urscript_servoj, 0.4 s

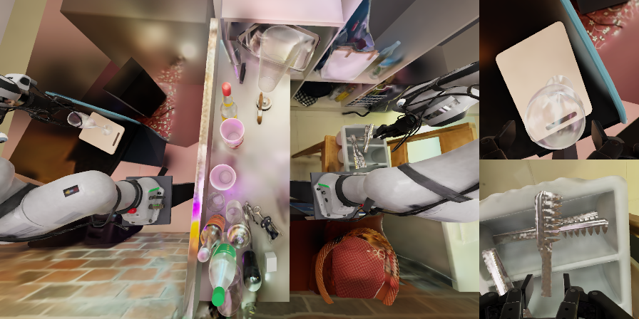R joints -16 32 -29 -134 17 151 -45, 280 -836 156, -20 3 -98, -24 -97 2, 40. L joints 23 31 21 -121 -19 148 17, 397 884 207, -1 0 -100, 67 -75 -1, 89. Camera 58 22 905, 13 -3 -99, -2 -100 3
servoj([-0.2876, 0.5591, -0.5055, -2.3470, 0.2975, 2.6414, -0.7831]) # right
rq_move(141) # right
servoj([0.4067, 0.5381, 0.3715, -2.1181, -0.3348, 2.5849, 0.2895]) # left
rq_move(1) # left

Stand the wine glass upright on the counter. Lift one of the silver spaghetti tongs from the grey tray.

servoj([-0.2953, 0.5470, -0.4919, -2.3473, 0.3410, 2.6309, -0.7969]) # right
rq_move(142) # right
servoj([0.4063, 0.5293, 0.3721, -2.1208, -0.3336, 2.5800, 0.2890]) # left
